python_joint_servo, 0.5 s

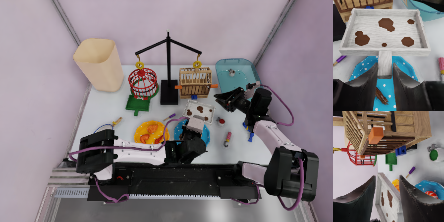R joints -9 71 35 14 -41 59, 342 -220 197, 79 55 -27, -7 -36 -93, 33. L joints -82 100 59 18 -60 -22, 200 -97 183, 92 -34 -19, -34 -94 2, 20. Camera -123 9 849, 51 3 -86, 1 -100 -3
right.servo_j([-0.159, 1.237, 0.603, 0.239, -0.721, 1.030])
right.gripper.move(0.033)
left.servo_j([-1.431, 1.742, 1.025, 0.310, -1.045, -0.381])
left.gripper.move(0.020)

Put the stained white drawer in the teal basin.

right.servo_j([0.167, 1.236, 0.983, -0.481, -0.225, 0.851])
left.servo_j([-1.451, 1.821, 0.998, 0.363, -1.054, -0.418])
left.gripper.move(0.000)
